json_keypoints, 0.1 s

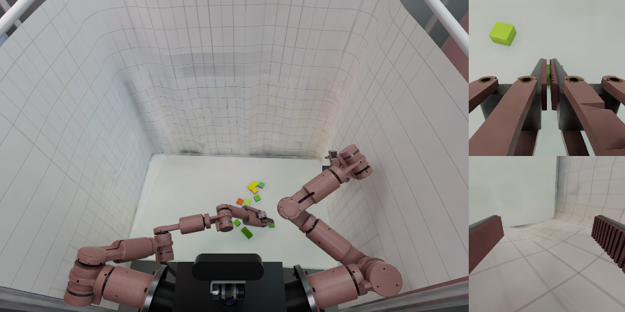R 474 -411 332, 55 2 -83, 83 -2 55, 81. L 340 -186 44, 10 -68 -73, -99 -13 -1, 3. Camera -132 -23 1340, 55 1 -83, 0 -100 -1
{"right": {"points": [407.7, -412.9, 431.8, 431.9, -410.0, 303.8, 516.3, -411.8, 359.9]}, "left": {"points": [328.5, -104.1, 131.6, 328.4, -187.3, 44.3, 351.4, -184.2, 44.5]}}

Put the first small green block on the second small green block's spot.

{"right": {"points": [407.9, -412.8, 432.1, 432.0, -409.8, 304.1, 516.5, -411.8, 360.1]}, "left": {"points": [328.5, -104.0, 131.5, 328.7, -187.2, 44.3, 351.2, -184.3, 44.5]}}
